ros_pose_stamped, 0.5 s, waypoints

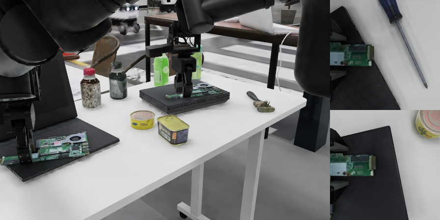R 536 -194 56, 0 1 -100, 93 -36 0, 52. L 526 344 26, 1 -1 -100, 90 -44 1, 52. Camera -190 567 413, 68 -63 -37, -68 -73 0
right_pose: {position: {x: 0.5357, y: -0.1942, z: 0.0558}, orientation: {x: -0.825, y: -0.565, z: -0.002, w: 0.002}}
right_gripper: {position: 0.0521}
left_pose: {position: {x: 0.5264, y: 0.3439, z: 0.0262}, orientation: {x: 0.848, y: 0.530, z: 0.001, w: 0.005}}
left_gripper: {position: 0.0519}

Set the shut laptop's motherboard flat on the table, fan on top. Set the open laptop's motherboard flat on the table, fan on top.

right_pose: {position: {x: 0.5347, y: -0.1937, z: 0.0530}, orientation: {x: -0.824, y: -0.567, z: -0.001, w: 0.003}}
right_gripper: {position: 0.0198}
left_pose: {position: {x: 0.5260, y: 0.3443, z: 0.0241}, orientation: {x: 0.848, y: 0.530, z: 0.001, w: 0.000}}
left_gripper: {position: 0.0197}
